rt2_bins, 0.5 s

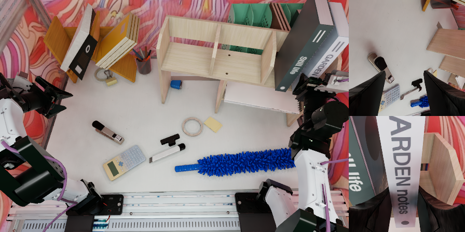R 330 -417 329, 95 -23 21, -23 -97 0, 34. L 333 416 211, 72 -26 -64, 40 -61 69, 61. Camera -112 14 849, 50 0 -86, -1 -100 -1

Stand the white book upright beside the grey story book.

0 128 128 127 129 130 128 255 128 128 128 128 128 128 91
